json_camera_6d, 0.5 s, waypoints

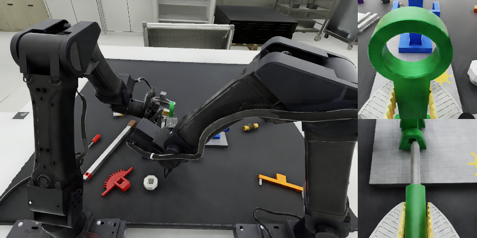R -26 90 622, -2 4 100, 100 3 2, 14. L -30 -9 669, 95 23 21, 1 65 -76, 22. Camera 522, 4 -76 -65
{"right": {"position": [-0.026, 0.090, 0.622], "rotation": [0.034, -0.999, 0.041, 0.999, 0.035, 0.023], "gripper": 0.014}, "left": {"position": [-0.030, -0.009, 0.669], "rotation": [0.313, -0.728, -0.610, 0.013, 0.645, -0.764], "gripper": 0.022}}

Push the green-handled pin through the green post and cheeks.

{"right": {"position": [-0.028, 0.095, 0.629], "rotation": [0.015, -0.998, 0.058, 1.000, 0.016, 0.019], "gripper": 0.000}, "left": {"position": [-0.030, -0.009, 0.669], "rotation": [0.313, -0.728, -0.610, 0.015, 0.646, -0.763], "gripper": 0.000}}
